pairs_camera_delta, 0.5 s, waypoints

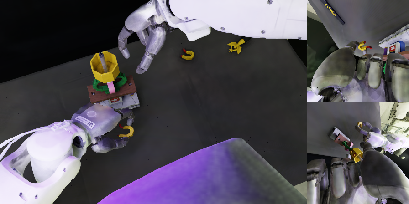R -38 -93 632, -24 77 59, 43 63 -65, 52, tips -35 -65 204, -32 -127 201, -14 -76 99, 6 -79 90, 22 -88 79. L -67 75 701, 37 33 87, 15 -94 30, 28, tips -44 78 196, -42 115 196, -18 73 100, 1 74 93, 22 80 85. Camera 789, 0 -38 -93

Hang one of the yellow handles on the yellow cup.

R: position x=+3 y=+10 z=+4 rotation rx=-6.0 ry=+1.5 rz=+6.2 grip=-9 thumb thumb_x=+2 thumb_y=-4 thumb_z=-1 index index_x=+2 index_y=+5 index_z=-1 | L: position x=-27 y=-5 z=+2 rotation rx=+0.2 ry=-1.1 rz=-7.9 grip=-28 ring ring_x=+0 ring_y=+0 ring_z=+0
